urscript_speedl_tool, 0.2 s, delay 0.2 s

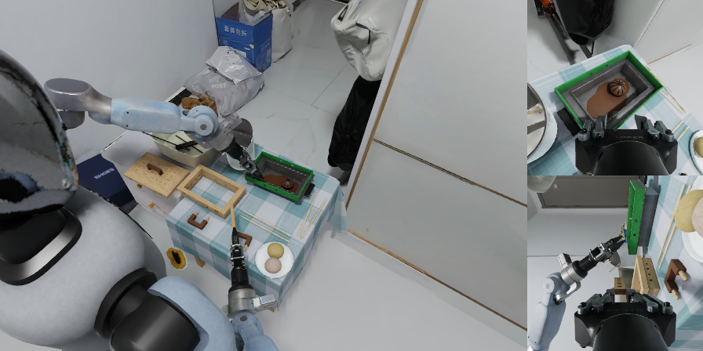R -92 884 484, -15 0 99, 0 100 0, 20. L -18 899 729, 58 82 -2, 33 -26 -91, 50. Camera 1001, 0 78 62, 100 0 0

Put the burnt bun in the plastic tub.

speedl(in_tool([0.000, 0.000, 0.000, 0.00, 0.00, 0.00]), a=5) # right
rq_move(255) # right
speedl(in_tool([0.068, 0.021, 0.049, 0.08, 0.01, -0.33]), a=5) # left
rq_move(131) # left
